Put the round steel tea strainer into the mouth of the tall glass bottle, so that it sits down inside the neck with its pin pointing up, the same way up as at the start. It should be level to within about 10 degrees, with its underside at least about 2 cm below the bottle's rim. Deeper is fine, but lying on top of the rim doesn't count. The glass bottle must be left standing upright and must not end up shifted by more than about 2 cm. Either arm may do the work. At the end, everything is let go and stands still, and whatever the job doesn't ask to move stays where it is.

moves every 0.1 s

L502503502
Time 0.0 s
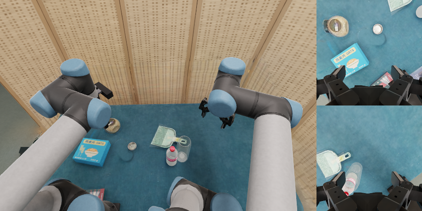C548 R556651358501600500575499434085 L431649358498600500575501434085

L507513508
L513528515
L520544521
L525557523
L528567522
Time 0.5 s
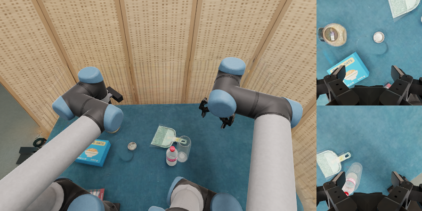C548 R556651358501600500575499434085 L437662365499600500575501434085

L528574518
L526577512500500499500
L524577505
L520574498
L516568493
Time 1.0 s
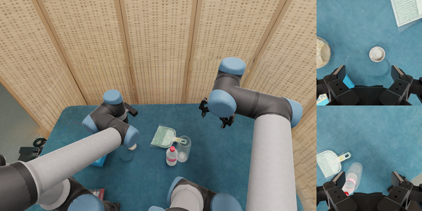C548 R556651358501600500575499434085 L449698371500600501575501434085

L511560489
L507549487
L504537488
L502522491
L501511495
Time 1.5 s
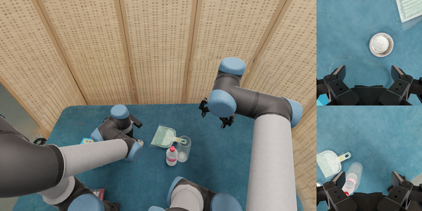C548 R556651358501600500575499434085 L452715367500600501575501434085

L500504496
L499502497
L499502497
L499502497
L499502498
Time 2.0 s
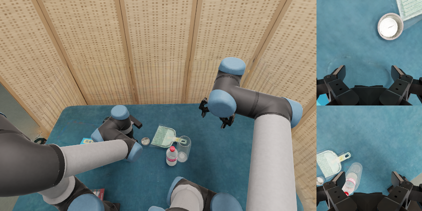C548 R556651358501600500575499434085 L452716367500600500575501434085

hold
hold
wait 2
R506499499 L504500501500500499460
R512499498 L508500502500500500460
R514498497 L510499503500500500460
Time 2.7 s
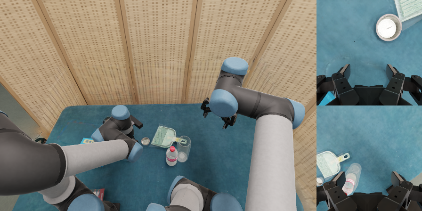C548 R558651358501600500575499434085 L453716367500600500575500434068

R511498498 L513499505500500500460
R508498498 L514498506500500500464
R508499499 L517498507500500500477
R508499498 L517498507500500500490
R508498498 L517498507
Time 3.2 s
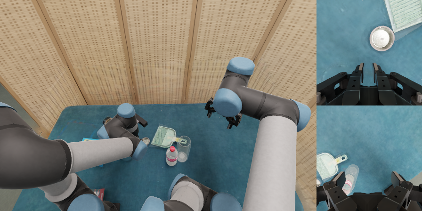C548 R563650357501600500575499434085 L460715369500600500575500434017

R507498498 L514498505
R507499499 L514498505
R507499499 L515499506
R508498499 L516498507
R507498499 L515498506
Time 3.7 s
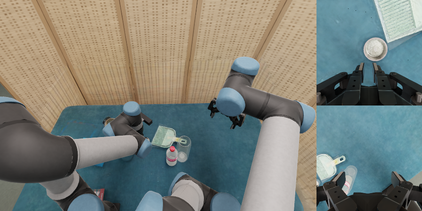C548 R566650356501600500575499434085 L466715371500600500575500434017

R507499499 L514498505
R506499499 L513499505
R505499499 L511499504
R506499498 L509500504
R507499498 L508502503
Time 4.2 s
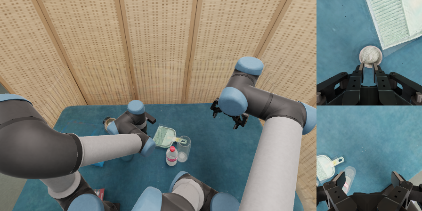C548 R569649356501600500575499434085 L471715373500600500575500434017

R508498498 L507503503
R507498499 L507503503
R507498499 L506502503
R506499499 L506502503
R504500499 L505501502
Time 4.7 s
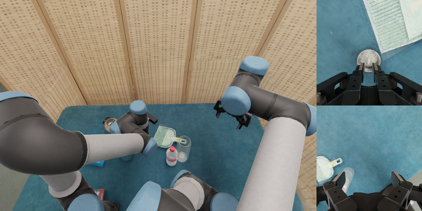C548 R571649356501600500575499434085 L473716374500600500575500434017

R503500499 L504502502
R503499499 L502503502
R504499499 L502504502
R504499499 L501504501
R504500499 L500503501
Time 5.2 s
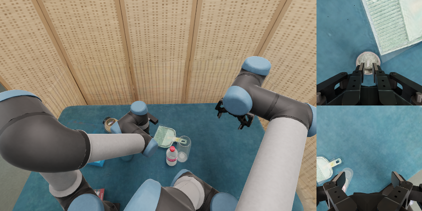C548 R573649355501600500575499434085 L473717374500600500575500434017

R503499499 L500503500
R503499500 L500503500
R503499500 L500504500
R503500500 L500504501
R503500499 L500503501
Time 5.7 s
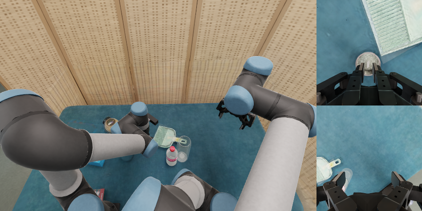C548 R574649355501600500575499434085 L473719374500600500575500434017

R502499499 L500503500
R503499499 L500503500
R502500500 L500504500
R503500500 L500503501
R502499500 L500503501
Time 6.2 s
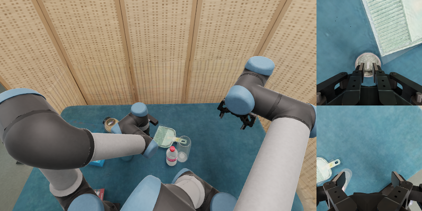C548 R575648355501600500575499434085 L473720374500600500575500434017

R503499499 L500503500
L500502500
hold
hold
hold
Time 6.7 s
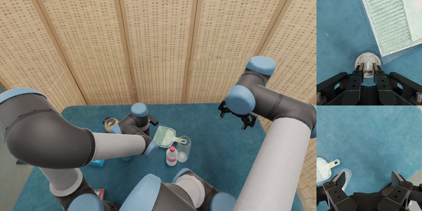C548 R576648355501600500575499434085 L473720374500600500575500434017

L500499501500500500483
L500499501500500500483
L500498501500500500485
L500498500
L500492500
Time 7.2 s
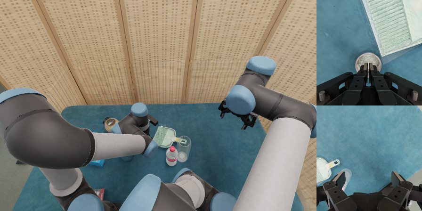C548 R576648355501600500575499434085 L473720374500600500575500434003

L500486501
L500481501
L501481501
L500483501
L501489501
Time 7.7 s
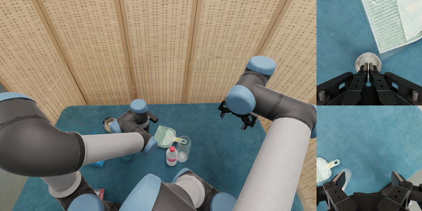C548 R576648355501600500575499434085 L473714374500600500575500434003

L501494501
L501498501
L501498501
L500498501
L500498501
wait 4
L506494500
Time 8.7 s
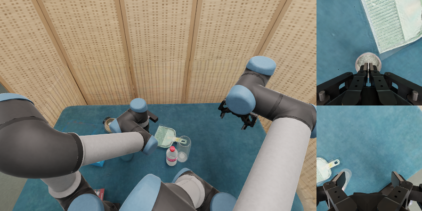C548 R576648355501600500575499434085 L473713374500600500575500434003

L521480498
L542460494
L558441487
L564427479
L561420470
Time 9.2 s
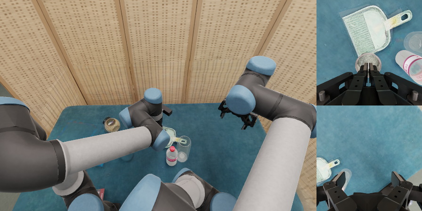C548 R576648355501600500575499434085 L491694370500600500575500434003

L552423466
L538435467
L523458476
L510481488
L503496496
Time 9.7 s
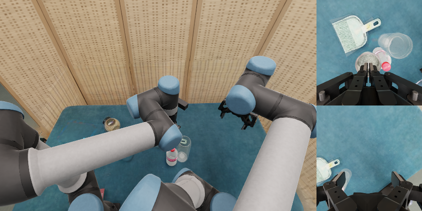C548 R576648355501600500575499434085 L507669359500600500575500434003

L501500499
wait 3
L519500493
L551500477
L564500470
L543501478
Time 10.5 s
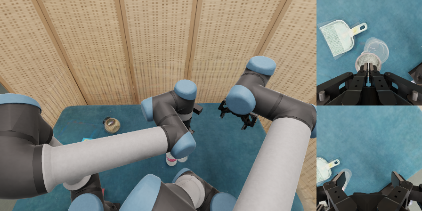C548 R576648355501600500575499434085 L521668352500600500575500434003

L514501493
hold
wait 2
L506502501
L511503502
L510503502
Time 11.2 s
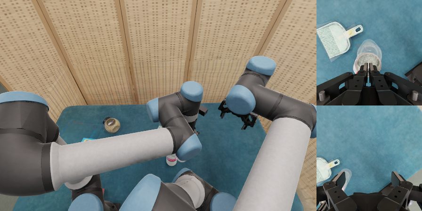C548 R576648355501600500575499434085 L526669351500600500575500434003

L505506501
L501510500
L500513500
L500512500
L500510500
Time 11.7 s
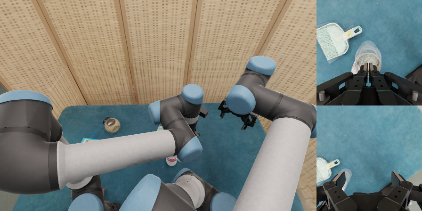C548 R576648355501600500575499434085 L527673351500600500575500434003

L500509500
L499509500
L499509500
L499509499
L499508499
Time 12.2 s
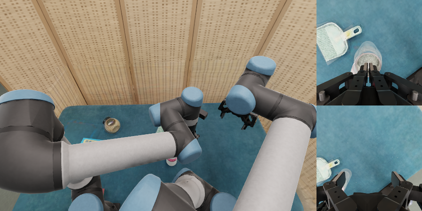C548 R576648355501600500575499434085 L527676351500600500575500434003

L499508500
L499507500
L499506500
L498505500
L498505500
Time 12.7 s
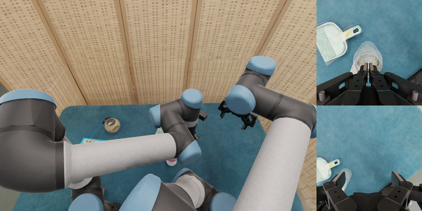C548 R576648355501600500575499434085 L527678351500600500575500434003

L498505500
L499505500
L499505500
L499505500
L498505500
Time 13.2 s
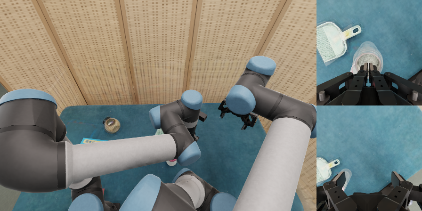C548 R576648355501600500575499434085 L527680351500600500575500434003

L499505500
L499505500
L499504500
L498504500
L498505500
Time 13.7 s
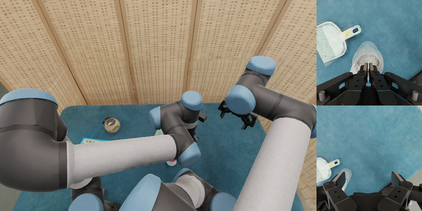C548 R576648355501600500575499434085 L527681351500600500575500434003

L499504500
L499503500
L499502500
L499502500
L499502500
hold
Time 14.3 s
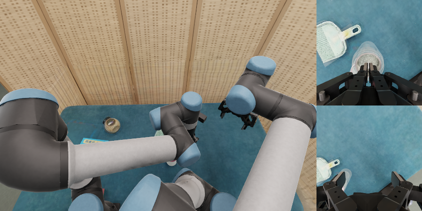C548 R576648355501600500575499434085 L527682351500600500575500434003

L499500500500500500514
L499499500500500500514
L499493500500500500514
L500487500
L500482501
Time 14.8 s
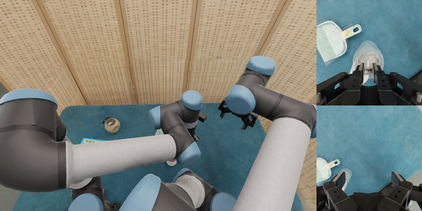C548 R576648355501600500575499434085 L527679351500600500575500434017

L500481501
L500481500
L500484500
L501484501500500499540
L501483501500500499540
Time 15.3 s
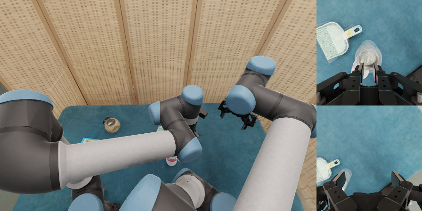C548 R576648355501600500575499434085 L527673351500600500575500434025

L501481501500500500540
L500481500500500500540
L500480500500500500540
L500480500501500499531
L501481501501500499519
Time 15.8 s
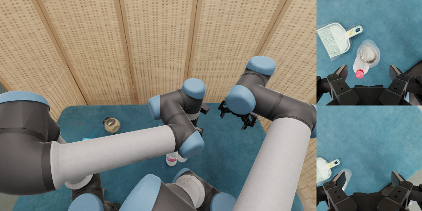C548 R576648355501600500575499434085 L527666351499600500575500434082

L501487501501500499507
L501493500
L500497500
L500497500
L500497500
L500497500
L500498500
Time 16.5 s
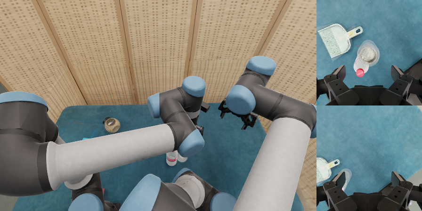C548 R576648355501600500575499434085 L527664351500600500575500434085

hold
hold
hold
hold
hold
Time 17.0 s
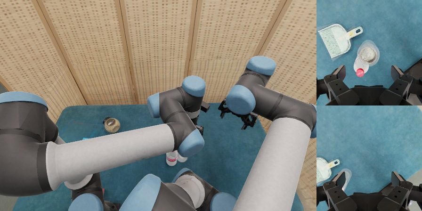C548 R576648355501600500575499434085 L527663351500600500575500434085

hold
hold
hold
hold
hold
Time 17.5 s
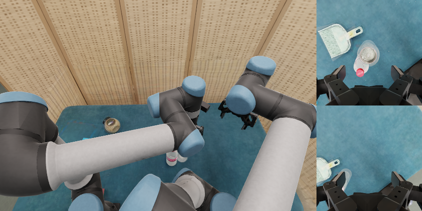C548 R576648355501600500575499434085 L527663351500600500575500434085

hold
hold
hold
hold
hold
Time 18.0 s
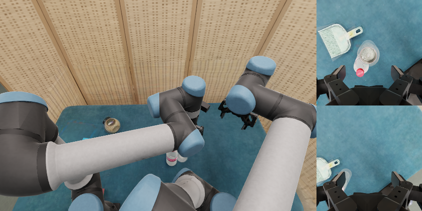C548 R576648355501600500575499434085 L527663351500600500575500434085

done
